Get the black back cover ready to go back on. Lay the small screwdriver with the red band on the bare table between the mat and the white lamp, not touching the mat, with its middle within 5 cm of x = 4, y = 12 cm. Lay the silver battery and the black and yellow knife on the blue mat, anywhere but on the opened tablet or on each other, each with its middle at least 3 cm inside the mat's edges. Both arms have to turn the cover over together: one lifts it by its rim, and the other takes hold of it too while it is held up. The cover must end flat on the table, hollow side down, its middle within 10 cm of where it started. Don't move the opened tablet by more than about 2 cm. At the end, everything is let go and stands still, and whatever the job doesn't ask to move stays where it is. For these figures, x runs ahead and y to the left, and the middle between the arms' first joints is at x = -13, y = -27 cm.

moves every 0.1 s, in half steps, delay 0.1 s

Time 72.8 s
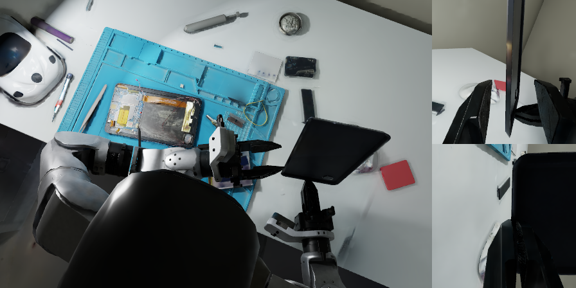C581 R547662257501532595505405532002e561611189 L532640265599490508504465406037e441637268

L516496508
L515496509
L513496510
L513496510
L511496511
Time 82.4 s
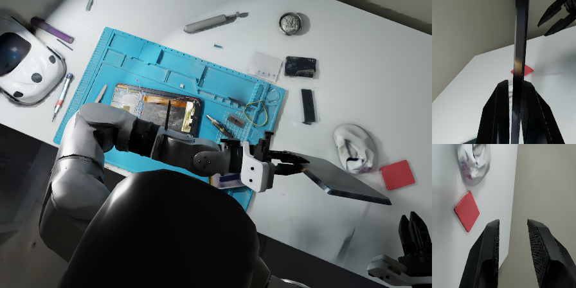C581 R590652240501532595505405531023e565600195 L543645261599508494491545411007e453632278

L507520491545506510493
L508522493545506510493
L508522493545506510493
L506526493546504512493
L506526493546504512493
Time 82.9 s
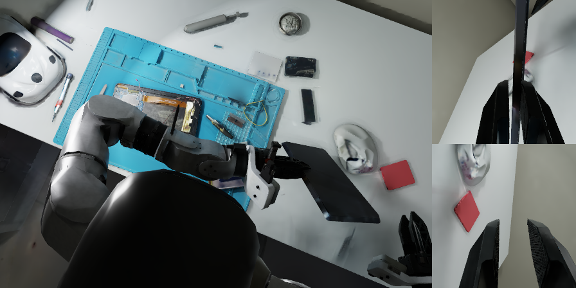C581 R590652240501532595505405531023e565600195 L544650259598517493483570431007e457630281

L506528493545504510493
L507528495545506510493
L505528496542504509493
L504520500533502506493
L503520503531502507493
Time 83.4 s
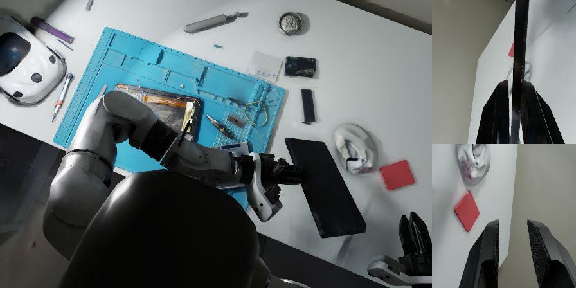C581 R590652240501532595505405531023e565600195 L545655257597526495475586455007e462629281

L505516502530502505493
L504516500531502507493
L503518503528500506493
L504516505528502506493
L504514505526502505493
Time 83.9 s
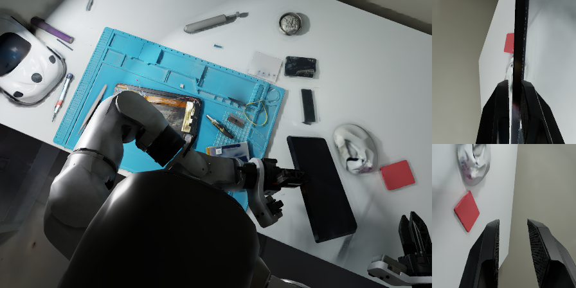C581 R590652240501532595505405531023e565600195 L546658255595531497470591473007e466628281

L505512507523500504493
L502508506518500501493
L503508507513498501493
L502508510509498501493
L504508509508498499493
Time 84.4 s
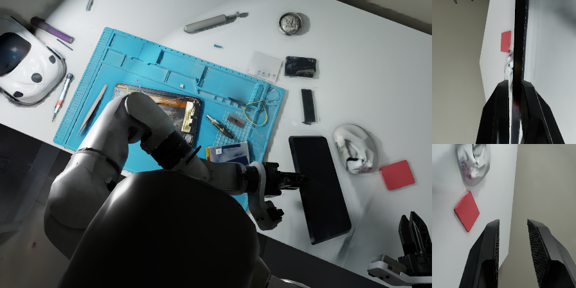C581 R590652240501532595505405531023e565600195 L547661255594533499467593484007e469628281

L501508508506498500493
L502508506506500500493
L502508506
L502508506506500500493
L502506506506498498493
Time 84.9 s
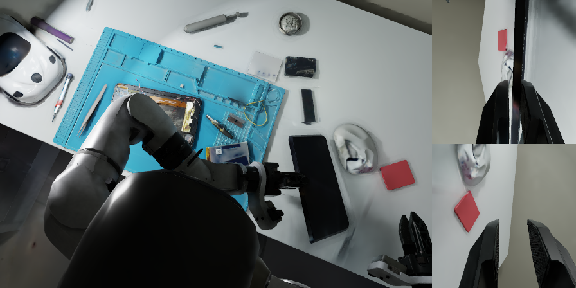C581 R590652240501532595505405531023e565600195 L547663256594534499466593486007e470629280

L502508504
L502508506506498500493
L502508506506500500493
L502504506
L501502508
